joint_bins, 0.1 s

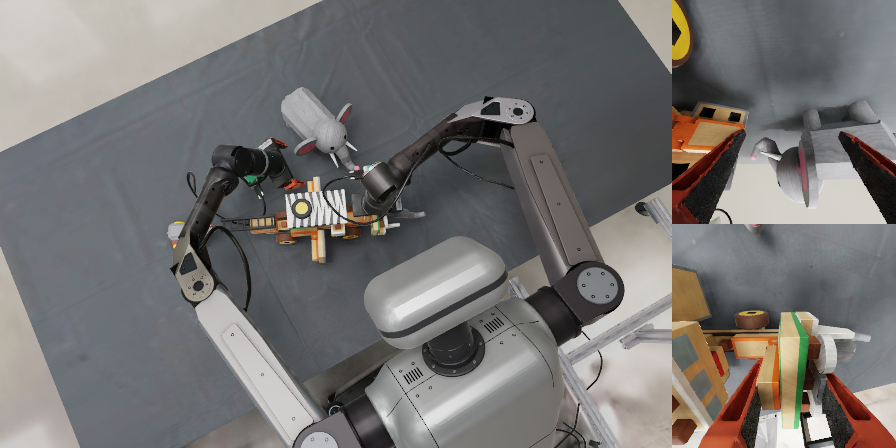R joints 29 159 -60 -14 -93 123, 345 -70 115, 1 -1 -100, -42 -91 0, 47. L joints -28 167 -118 -13 58 -127, 553 34 87, 0 -52 -86, 100 -5 3, 99. Camera 151 139 1281, 18 -10 -98, -49 -87 0

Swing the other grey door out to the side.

128 128 128 128 128 128 88 128 128 129 128 128 130 255
